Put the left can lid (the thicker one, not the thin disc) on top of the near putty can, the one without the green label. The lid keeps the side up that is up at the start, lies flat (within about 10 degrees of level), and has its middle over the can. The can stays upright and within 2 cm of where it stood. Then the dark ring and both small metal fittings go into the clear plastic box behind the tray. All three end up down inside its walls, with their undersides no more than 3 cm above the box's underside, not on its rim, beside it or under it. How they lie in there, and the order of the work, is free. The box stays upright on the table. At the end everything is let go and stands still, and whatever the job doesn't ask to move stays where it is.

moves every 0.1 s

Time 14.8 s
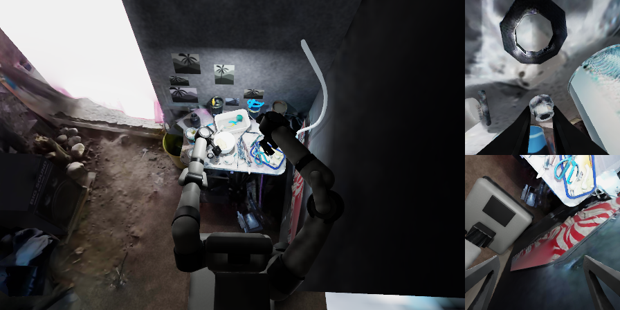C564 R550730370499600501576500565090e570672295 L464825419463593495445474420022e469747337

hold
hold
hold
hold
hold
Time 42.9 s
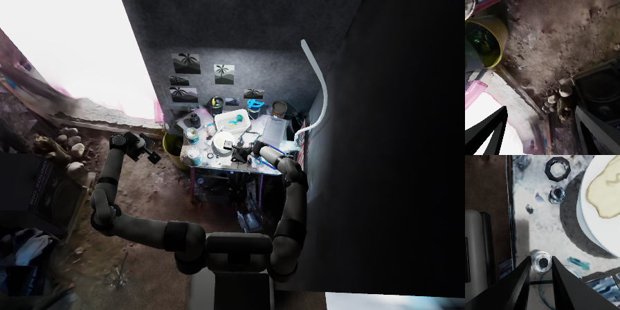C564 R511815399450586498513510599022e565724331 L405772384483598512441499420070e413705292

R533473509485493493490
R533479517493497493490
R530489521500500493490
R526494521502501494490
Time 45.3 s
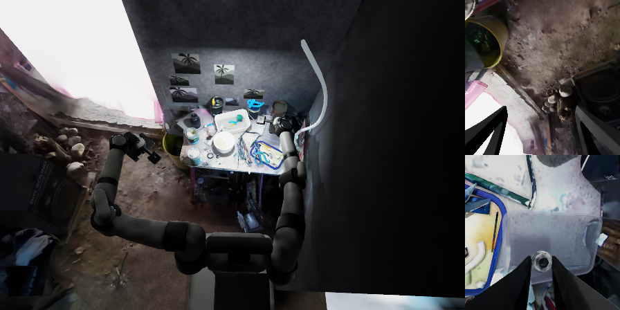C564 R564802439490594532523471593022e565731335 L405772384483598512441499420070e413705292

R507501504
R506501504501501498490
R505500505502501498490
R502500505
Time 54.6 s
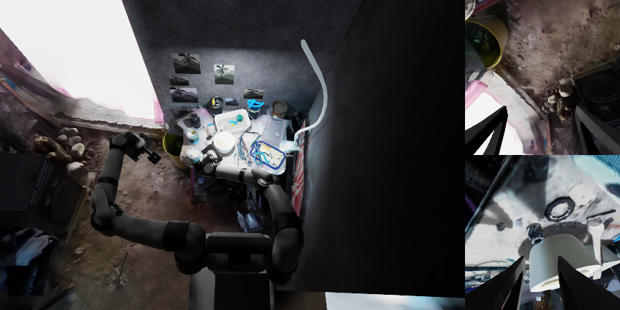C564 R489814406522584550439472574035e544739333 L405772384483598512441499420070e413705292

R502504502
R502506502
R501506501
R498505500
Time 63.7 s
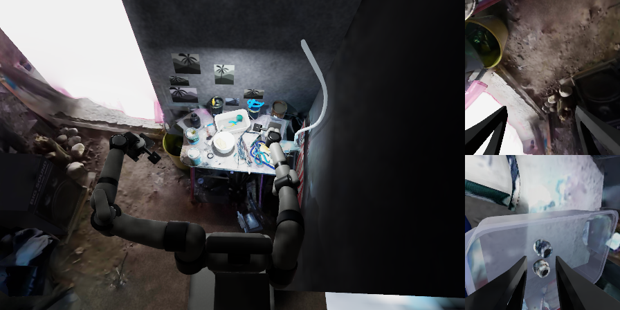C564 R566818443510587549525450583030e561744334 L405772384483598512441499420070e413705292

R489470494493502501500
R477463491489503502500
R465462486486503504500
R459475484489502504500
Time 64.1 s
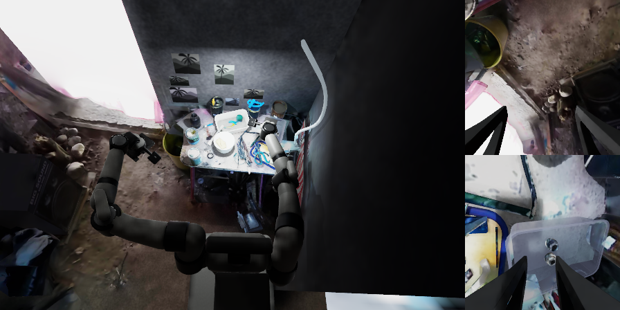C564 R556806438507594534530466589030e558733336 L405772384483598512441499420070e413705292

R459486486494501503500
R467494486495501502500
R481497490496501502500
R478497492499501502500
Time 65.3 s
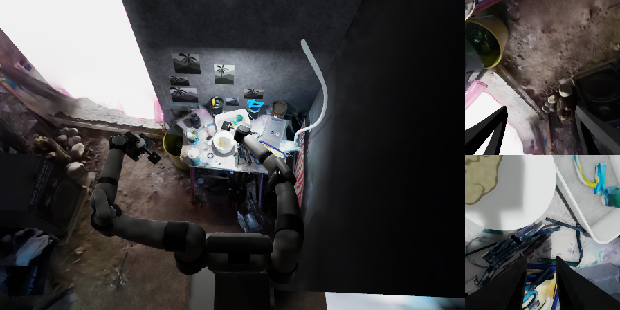C564 R521802425495596528535476590029e555732335 L405772384483598512441499420070e413705292

R476502488499502503495
R467502485499501504500
R474500491
R475500491499500503500
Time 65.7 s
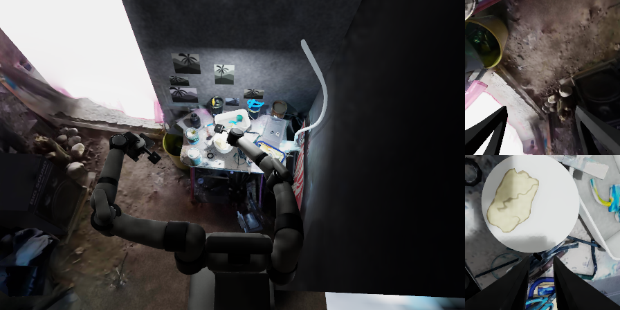C564 R510803420491596526536479591025e553733335 L405772384483598512441499420070e413705292

R473500489497502503500
R467501486496502503500
R473500489498500502500
R474501489497500503500
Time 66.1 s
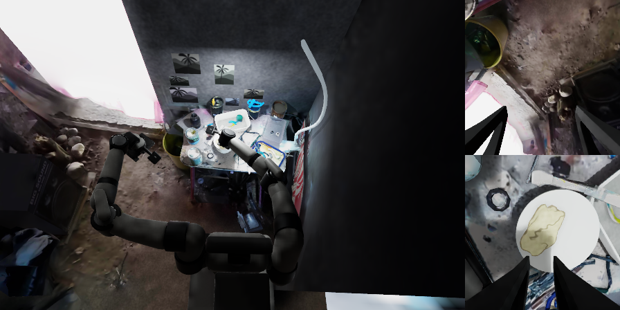C564 R499802416487597522538484591025e547734335 L405772384483598512441499420070e413705292

R475504488496502503500
R467504485495502504500
R474502489497500503500
R478508491497501502500
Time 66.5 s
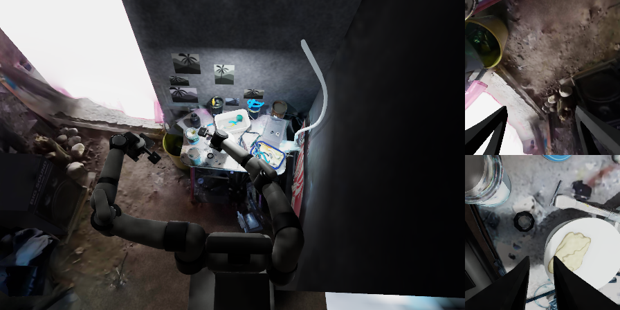C564 R488803412482597518539491591025e540735335 L405772384483598512441499420070e413705292

R483515492497502502500
R480518489496501503500
R480513491497500503500
R486507496
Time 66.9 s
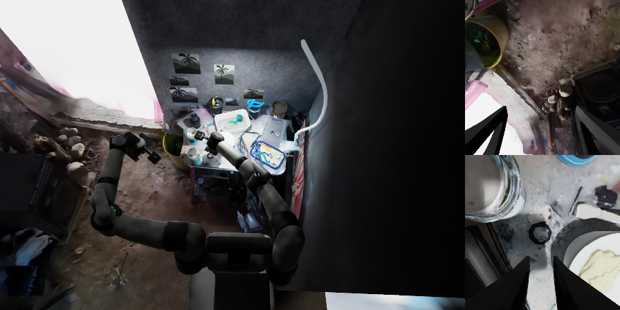C564 R482809408479597512541497591025e535736334 L405772384483598512441499420070e413705292

R491508498
R494510498499500501500
R496510499
R496508499
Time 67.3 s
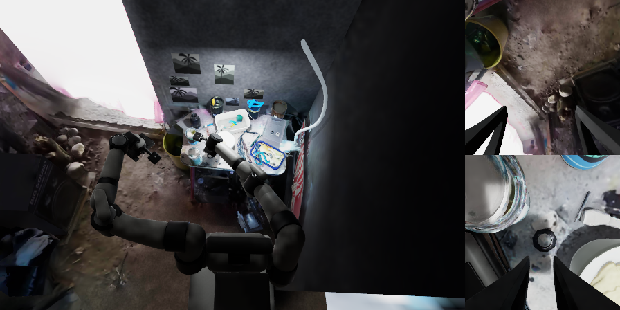C564 R480812407478597511542499591025e531737333 L405772384483598512441499420070e413705292

R494507498500500500500
R494507498499500501500
R496507499
R497506498
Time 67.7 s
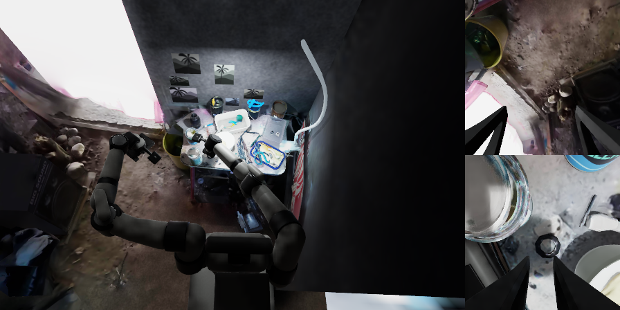C564 R478815407477597510542500591025e529737333 L405772384483598512441499420070e413705292

R498503498
hold
hold
hold
R500504500
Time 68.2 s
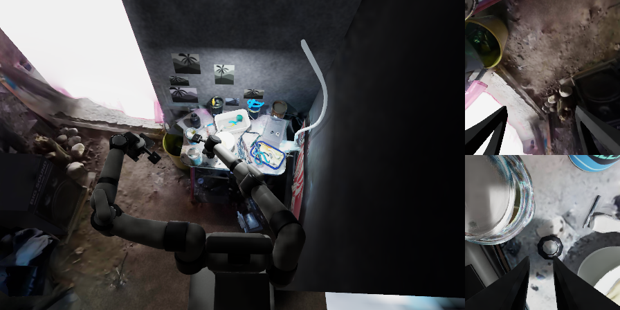C564 R478815407477597510542501591025e529737333 L405772384483598512441499420070e413705292

R499506500
R498507499
R498507499
R498507499
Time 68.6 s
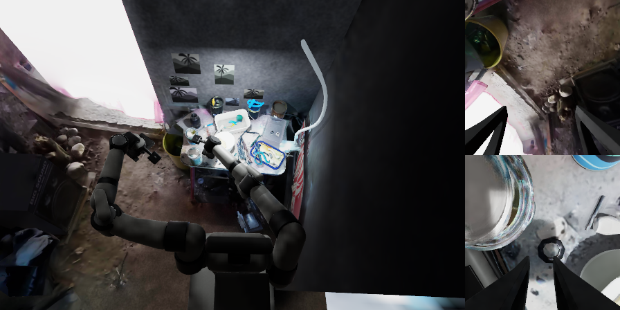C564 R478818406477597510542500591025e527738332 L405772384483598512441499420070e413705292

R498507498
R499507499
R500507500e501509500
R500507500e502510500
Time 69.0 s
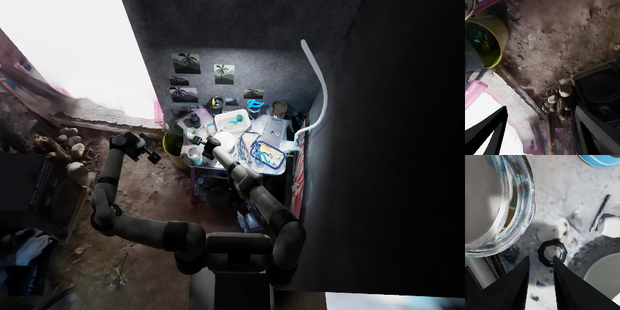C564 R477820406477597511541500591025e527740332 L405772384483598512441499420070e413705292

R499508499
R501508499
R498507497
R498507498
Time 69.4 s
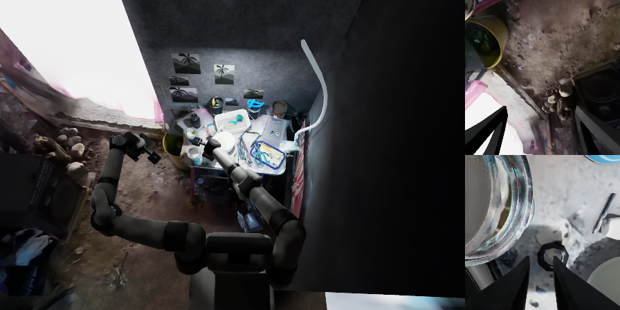C564 R478823407477597511542500591025e527742332 L405772384483598512441499420070e413705292

R499508499
R499508498
R498507497
R498506498e501510498
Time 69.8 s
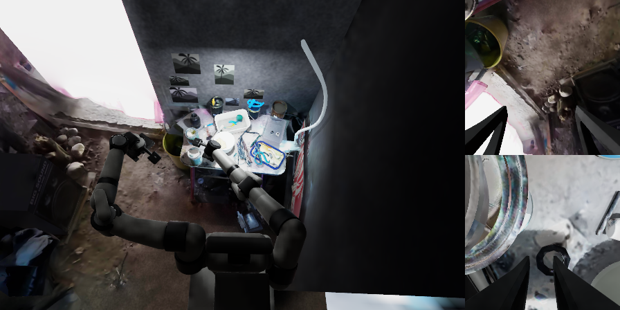C564 R478825406478597511542499591025e526744332 L405772384483598512441499420070e413705292

R498505499e501511498
R499506498
R500506498
R500507498
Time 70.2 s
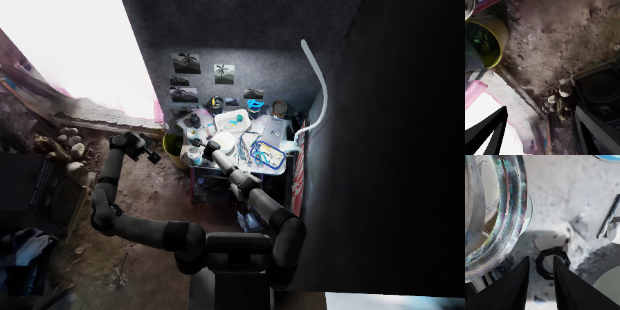C564 R477826407477597511542499591025e526746331 L405772384483598512441499420070e413705292

R500500500
R500500500500500500500
hold
hold
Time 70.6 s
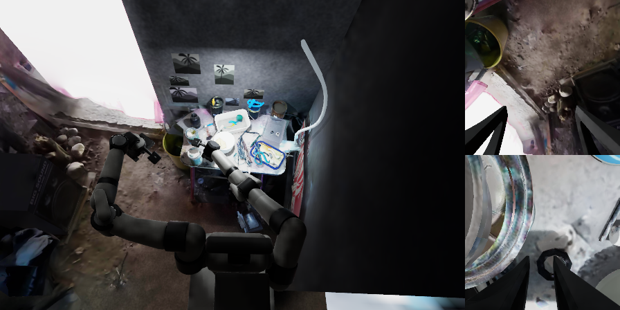C564 R476826407476597511541500591025e525746331 L405772384483598512441499420070e413705292

R503501501501501499475
R503501501501501499475
R503501501500500499488
R503502500499500500495
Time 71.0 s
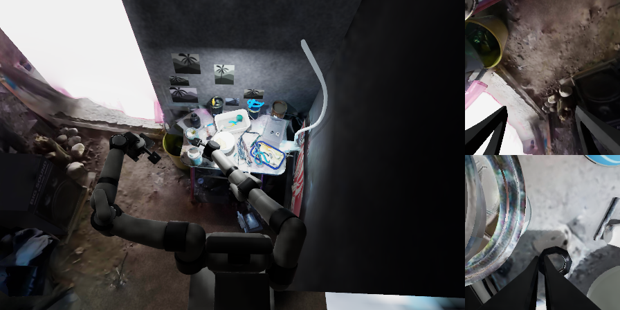C564 R477825408477597512542498591007e525746331 L405772384483598512441499420070e413705292

R500501498499500500495
R499501498499500500495
hold
R500502499
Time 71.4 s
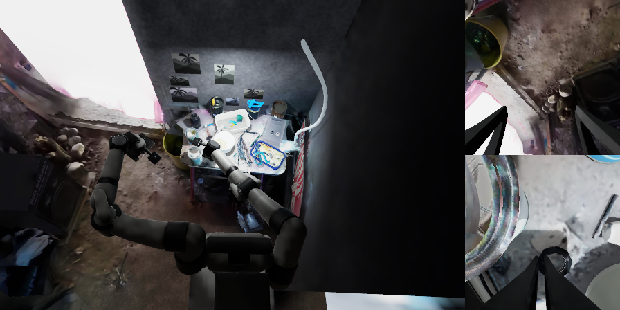C564 R477825408478597512542499591007e525746331 L405772384483598512441499420070e413705292

R499502498
R499502498
R499501498
R500502498
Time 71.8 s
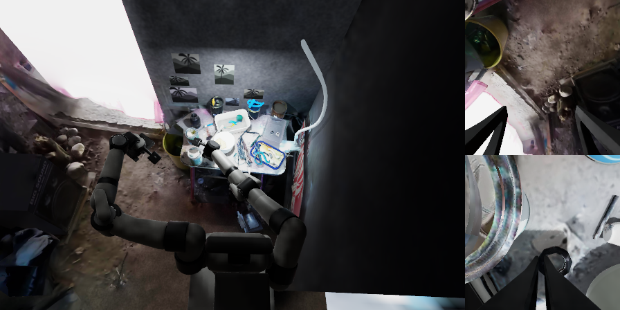C564 R477825408477597512542499591007e525746331 L405772384483598512441499420070e413705292

Re503504500
hold
hold
R502500501
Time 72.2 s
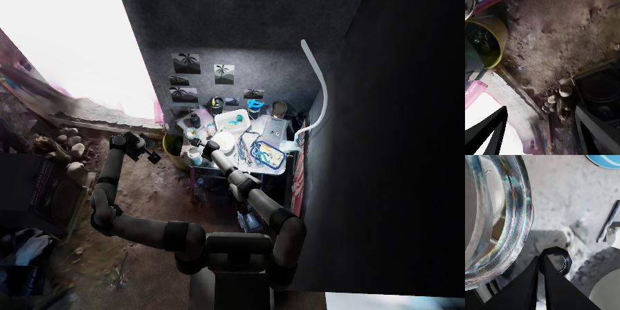C564 R476825407476596511541499591007e525747331 L405772384483598512441499420070e413705292

R502501501
R502493501
R500485499
R501470502
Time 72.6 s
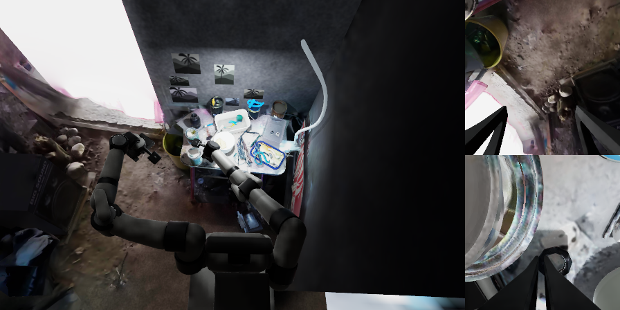C564 R477824405477597509542502591007e528746331 L405772384483598512441499420070e413705292

R502459506
R505445511505499500495
R511442511506499499495
R526462515507499497495
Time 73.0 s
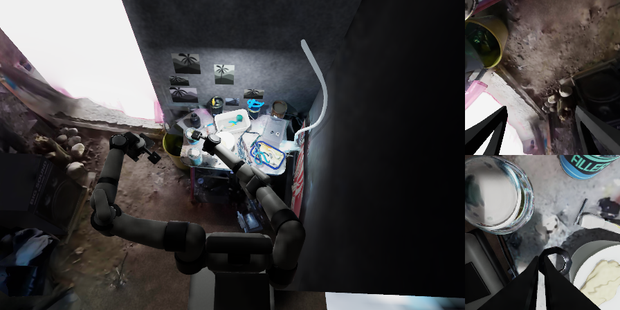C564 R480805408477596514540497591007e536744333 L405772384483598512441499420070e413705292

R534482518508499496495
R538496515507499496495
R524498509504500498495
R521496510505499498495
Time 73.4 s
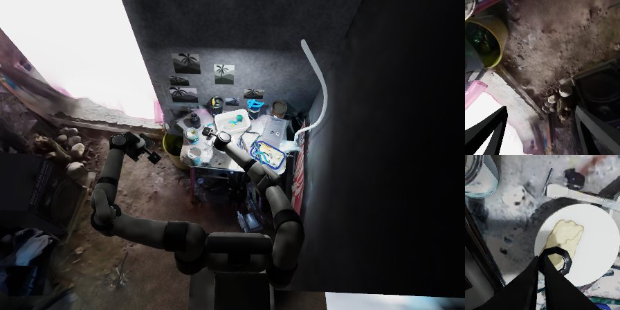C564 R494804413483596520541489591007e547745334 L405772384483598512441499420070e413705292

R522494512507498498495
R532494516508498497495
R523497512506499497495
R521497510504498497495
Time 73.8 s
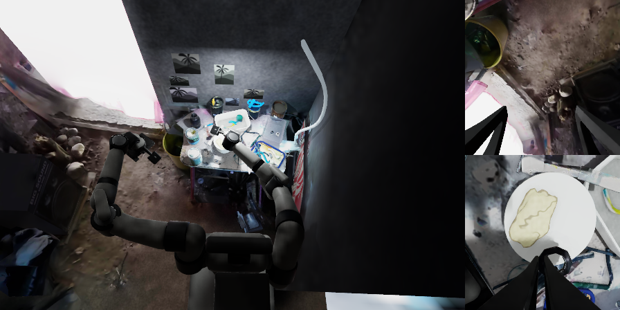C564 R505804417486596525540482590007e555746334 L405772384483598512441499420070e413705292

R521495512505497497495
R531494516505497496495
R522494512503499497495e512490501
R521492512502498497495e508485502
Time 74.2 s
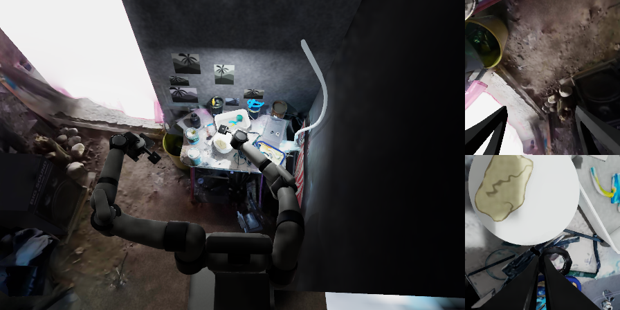C564 R515805421489596527537479590007e560745333 L405772384483598512441499420070e413705292

R521491514501496496495
R532492517501497495495
R523495511500499497495
R520494511501498498495
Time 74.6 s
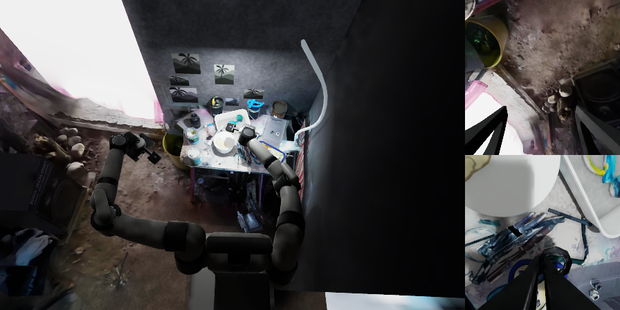C564 R526805424493596525533478592007e562741334 L405772384483598512441499420070e413705292

R521492514501497498495
R531490518501497497495
R523492513501498497495
R519493511502498498495
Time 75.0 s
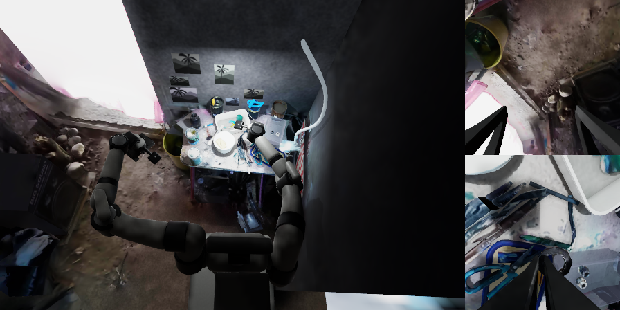C564 R538805429496597524531478593006e564738334 L405772384483598512441499420070e413705292

R521493513502497499495
R529492517502496499495
R524494512
R520495511504498499495
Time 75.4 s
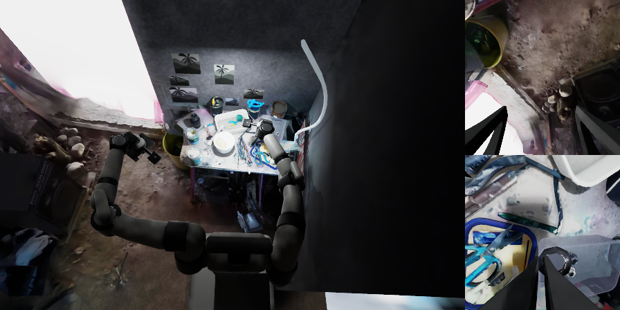C564 R549805432496597525528477593006e566737334 L405772384483598512441499420070e413705292

R520493515507496500495
R528493519509496499495
R523495513506499499495
R518506514510499499495
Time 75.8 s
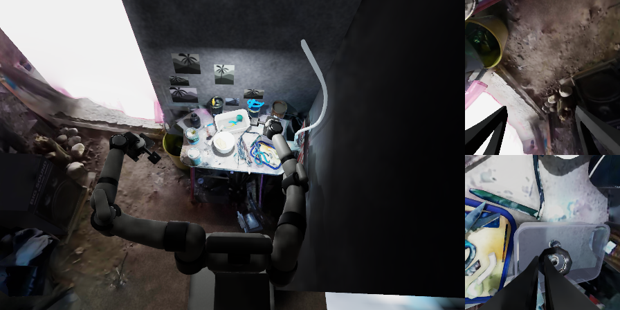C564 R559804437496594533526469592006e569738333 L405772384483598512441499420070e413705292

R514513520517498499495
R510511514513498499495
R505516510511500498495e500511498
R497514514513500498495e493511500
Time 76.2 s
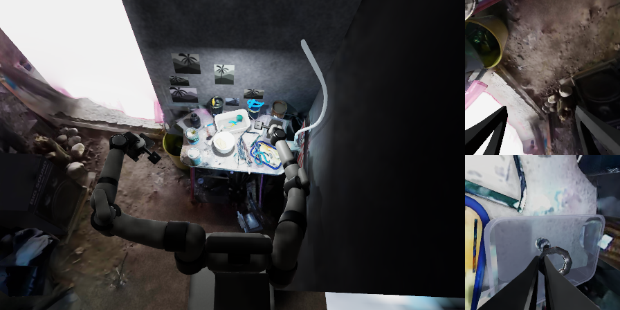C564 R565812442499587549525453585006e571744332 L405772384483598512441499420070e413705292

R491512514514499499495
R488514510510498501495
R492511508507499500495
R492506508506499500495
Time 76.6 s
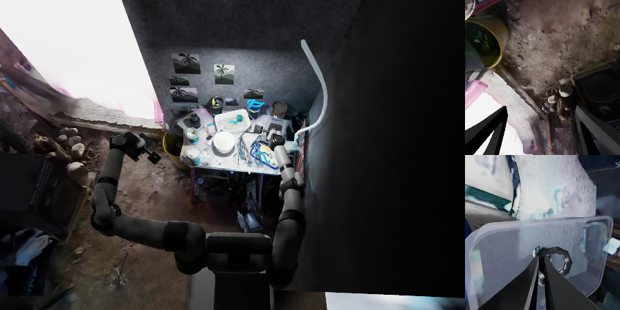C564 R566820444501582557524444579006e568749332 L405772384483598512441499420070e413705292

R488500509506498500495
R488498509505498500495
R489499508504499500495
R490499506503499501495
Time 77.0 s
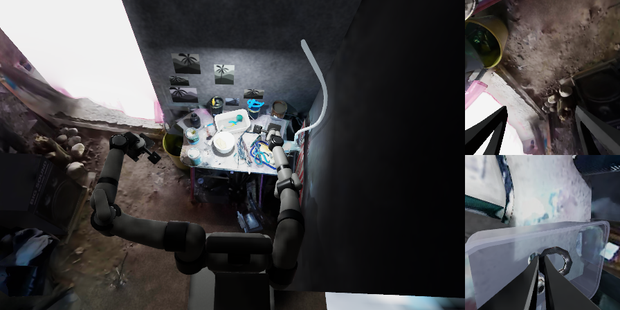C564 R565820446501579561524441577006e564750333 L405772384483598512441499420070e413705292

R489501505
R491503505
R492504503
R489503501500498501514
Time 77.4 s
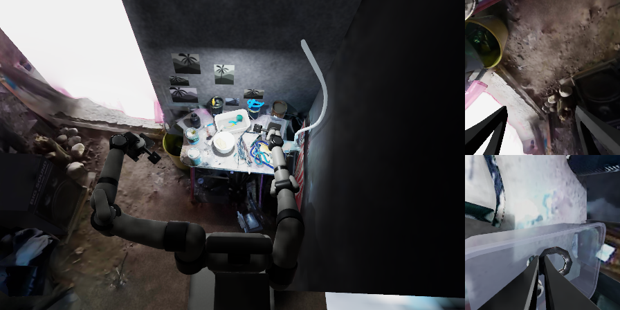C564 R565820448502578563524439575007e562752333 L405772384483598512441499420070e413705292

R490503499500498501509
R490503499500499501507
R493500501
R494500501
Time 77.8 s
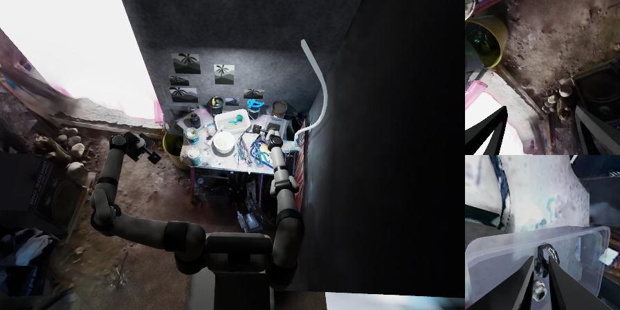C564 R564821448501578562523439576016e561753333 L405772384483598512441499420070e413705292

R493500501
R494500500
R496500500
hold
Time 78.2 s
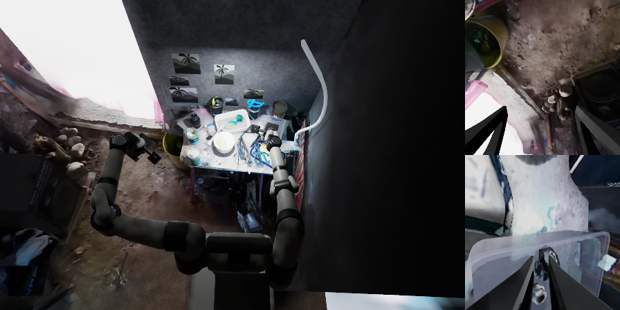C564 R562821448499578563523439576016e561753333 L405772384483598512441499420070e413705292

R502500500
hold
hold
hold
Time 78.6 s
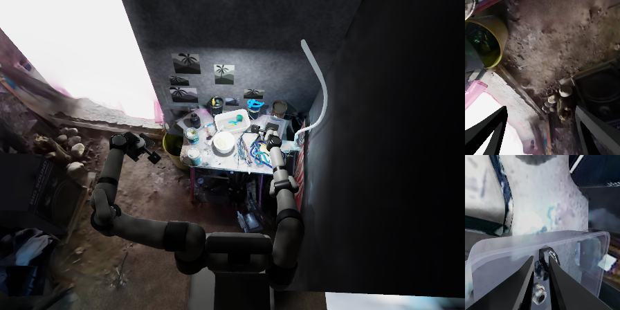C564 R562821448499578563523439576016e561753333 L405772384483598512441499420070e413705292

hold
hold
hold
hold
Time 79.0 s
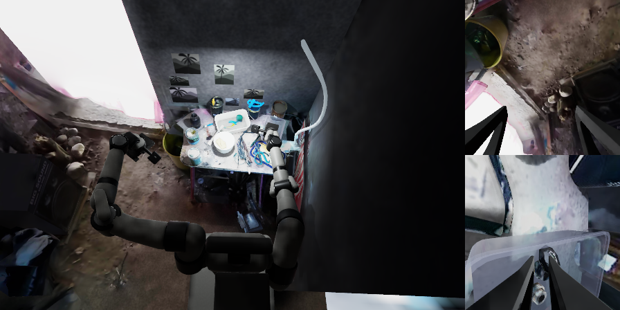C564 R562821448499578563523439576016e561753333 L405772384483598512441499420070e413705292

hold
hold
hold
hold
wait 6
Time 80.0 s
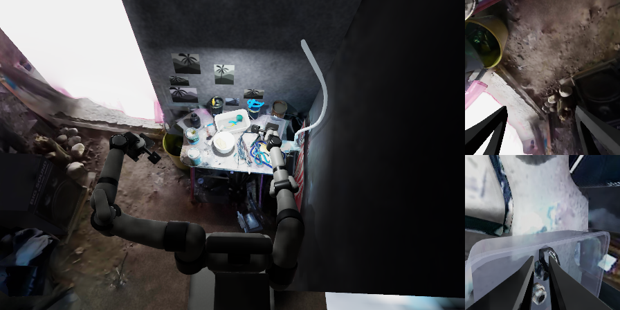C564 R562821448499578563523439576016e561753333 L405772384483598512441499420070e413705292

hold
hold
hold
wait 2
R500497498498500500500
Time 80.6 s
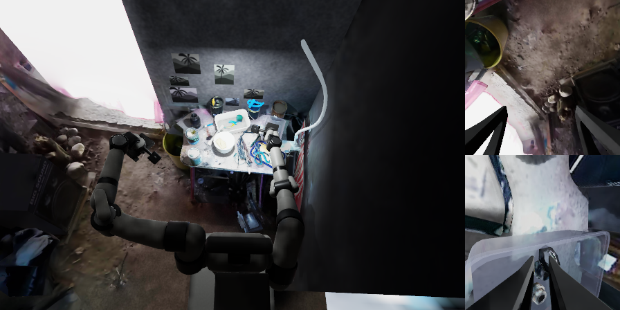C564 R562821448499578562523439576016e561752333 L405772384483598512441499420070e413705292

R499494496496500500500
R499484494492499500509
R500474493489499500509
R500459492486498500518
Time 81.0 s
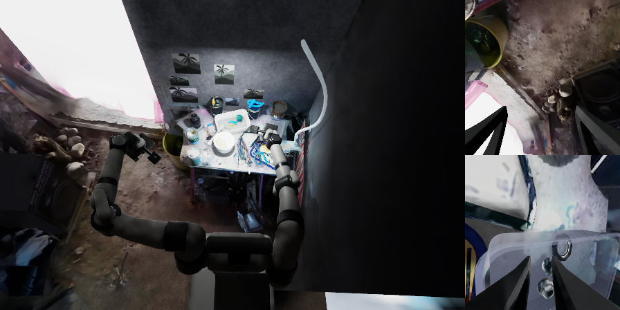C564 R560820442498587549523453585026e562744334 L405772384483598512441499420070e413705292

R497449491484498500513
R495444489483498500521
R493444487483498500515
R492449486485498500520
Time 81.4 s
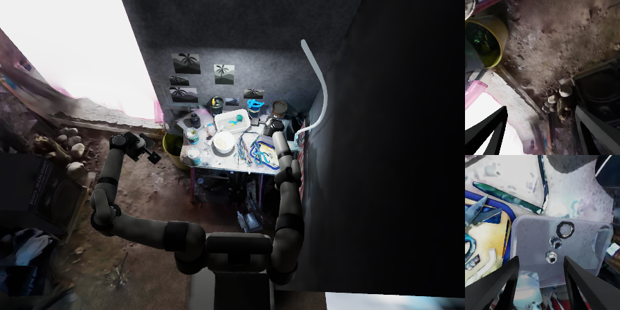C564 R559802435496597524522477595051e560730336 L405772384483598512441499420070e413705292

R493454487488498500512
R493470494494498500507
R494485500
R495495501
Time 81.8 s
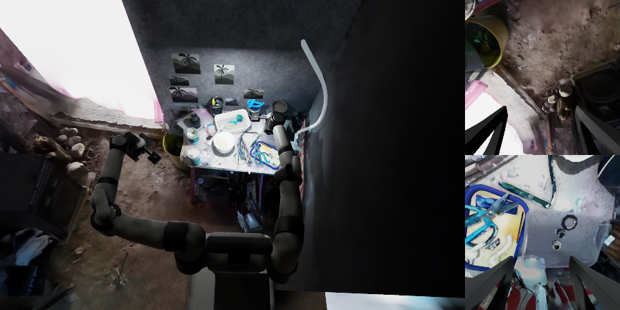C564 R558793433496599517521485597060e559724335 L405772384483598512441499420070e413705292

R496496501
R496495502e503501500
R496494502
R497496501
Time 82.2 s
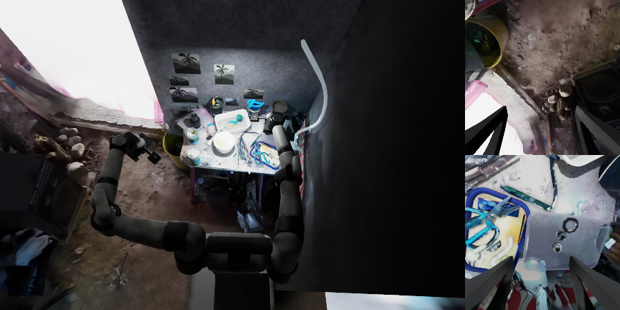C564 R557794433495599516521485597060e560724335 L405772384483598512441499420070e413705292

R501497501
R500497501
R501498501
hold
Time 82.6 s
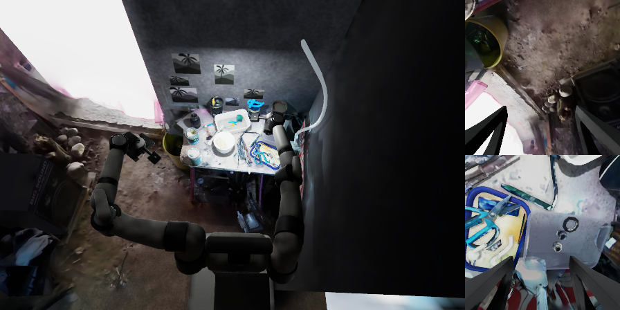C564 R557793433496599516521485597060e560724335 L405772384483598512441499420070e413705292

hold
hold
hold
hold
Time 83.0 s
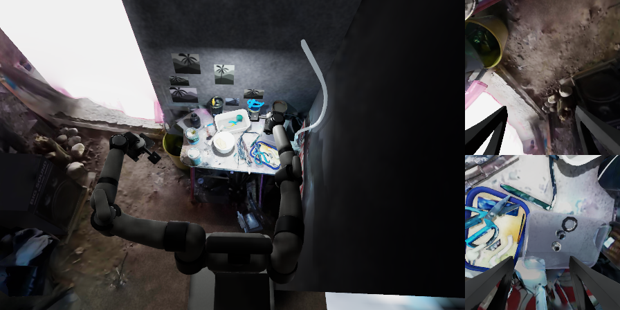C564 R557793433495599516521485597060e560724335 L405772384483598512441499420070e413705292

hold
hold
hold
hold
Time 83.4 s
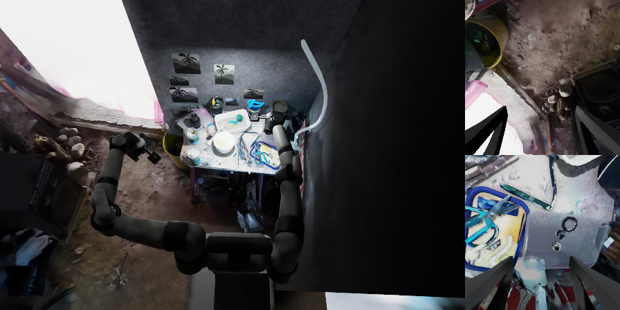C564 R557793433496599516520485597060e560724335 L405772384483598512441499420070e413705292

hold
hold
hold
hold
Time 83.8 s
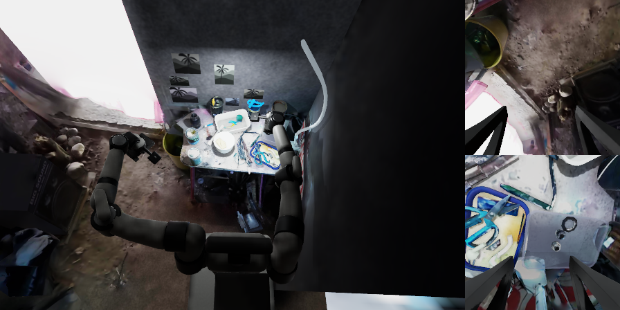C564 R557793433496599516520485597060e560724335 L405772384483598512441499420070e413705292

done
